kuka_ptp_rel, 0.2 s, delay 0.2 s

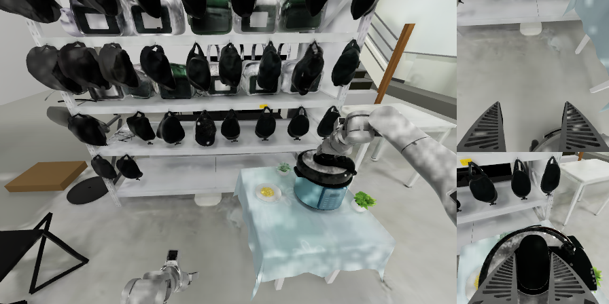R joints -4 -45 -29 -76 86 -54 -47, 765 -425 333, 66 -21 -72, -29 -96 1, 65. L joints 68 0 1 -101 1 54 1, 428 231 -48, 49 1 -87, -1 -100 -2, 119. Base. Camera 52 24 808, 84 1 -54, 0 -100 -2

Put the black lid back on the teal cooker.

R: PTP_REL {A1 4.96, A2 4.76, A3 -3.21, A4 12.28, A5 -4.41, A6 4.67, A7 4.06}
R: GRIP(39.6)
